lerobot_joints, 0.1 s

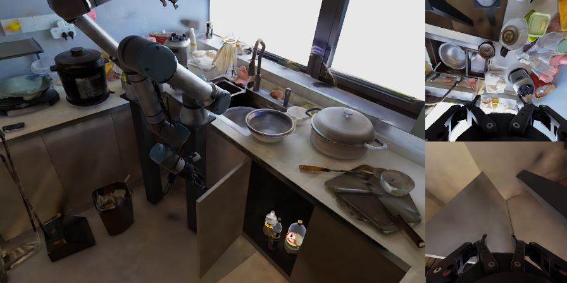R joints -96 -40 145 -158 -68 -152, -185 -426 -90, 51 -44 -74, 66 76 0, 62. L joints 71 -127 113 -103 -82 -14, 371 266 525, 50 -2 -87, 4 100 0, 88. Camera -960 -1035 897, 65 47 -60, 60 -80 2
{"right_j1.pos": -96.5, "right_j2.pos": -40.2, "right_j3.pos": 144.7, "right_j4.pos": -158.0, "right_j5.pos": -68.0, "right_j6.pos": -152.5, "right_grip.pos": 71, "left_j1.pos": 71.0, "left_j2.pos": -127.5, "left_j3.pos": 112.7, "left_j4.pos": -103.2, "left_j5.pos": -81.6, "left_j6.pos": -14.5, "left_grip.pos": 100}

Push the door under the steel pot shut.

{"right_j1.pos": -92.8, "right_j2.pos": -40.2, "right_j3.pos": 142.7, "right_j4.pos": -156.9, "right_j5.pos": -66.4, "right_j6.pos": -150.1, "right_grip.pos": 71, "left_j1.pos": 71.0, "left_j2.pos": -127.5, "left_j3.pos": 112.7, "left_j4.pos": -103.2, "left_j5.pos": -81.6, "left_j6.pos": -14.5, "left_grip.pos": 100}
